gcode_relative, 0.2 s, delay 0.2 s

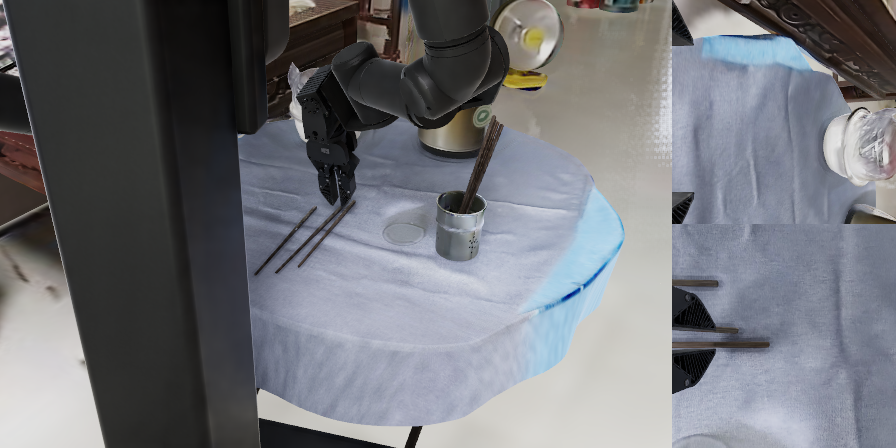R 352 -49 43, 26 -3 -97, -11 -99 0, 17. L 256 231 127, 80 -10 -60, -15 -99 -3, 108. Camera -816 -412 729, 81 26 -52, 31 -95 0

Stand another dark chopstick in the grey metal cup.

T1 G91 G1 X9.3 Y-1.2 Z-1.0 A0.0 B0.0 C0.0 S17.4
